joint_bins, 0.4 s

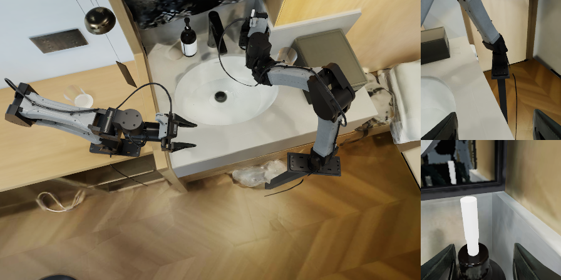R joints 44 115 71 41 42 2, 472 -99 235, 100 4 -4, 4 -100 0, 49. L joints -96 45 31 4 -9 3, -5 77 272, 6 -98 -17, -100 -5 -8, 60. Camera -237 13 980, 30 1 -95, 8 -100 2

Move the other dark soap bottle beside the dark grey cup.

128 128 129 128 128 128 129 128 128 128 128 128 128 156
